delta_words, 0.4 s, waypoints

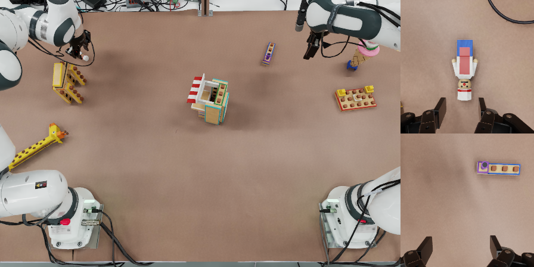R 418 836 667, 0 100 -1, 29 1 96, 82. L -566 979 776, -21 97 12, 48 0 88, 49. Camera 1038, -1 94 35, 100 1 0

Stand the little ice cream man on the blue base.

R right 0 close 1 L left 8 down 34 away 4 tipnear 2 close 1
